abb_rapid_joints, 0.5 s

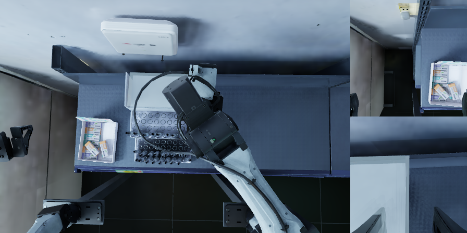R joints 37 106 112 -73 18 35, 371 -100 238, 48 -3 -88, -3 -100 1, 45. L joints 12 77 97 -83 5 11, 276 355 301, 46 1 -89, 1 -100 0, 98. Camera 266 -53 900, 8 2 -100, 1 -100 -2
T_ROB_R: MoveAbsJ [36.6,106.3,112.0,-72.8,18.0,34.6], vmax, fine, tool0;
T_ROB_R: g_MoveTo 45.3;
T_ROB_L: MoveAbsJ [12.3,76.8,97.4,-83.3,5.2,10.6], vmax, fine, tool0;
T_ROB_L: g_MoveTo 98.1;

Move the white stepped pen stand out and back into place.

T_ROB_R: MoveAbsJ [36.7,106.7,112.8,-73.4,18.1,34.7], vmax, fine, tool0;
T_ROB_R: g_MoveTo 46.2;
T_ROB_L: g_MoveTo 98.2;
